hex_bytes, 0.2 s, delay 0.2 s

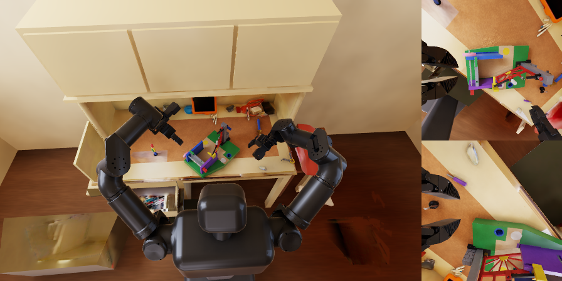R 234 1135 698, -30 92 26, -74 -40 54, 37. L -175 983 647, 42 91 1, 65 -30 -70, 16. Camera 1249, -1 83 55, 100 1 0

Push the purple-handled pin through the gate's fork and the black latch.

78B78283A9058979AE9B9800800800800800800D0A
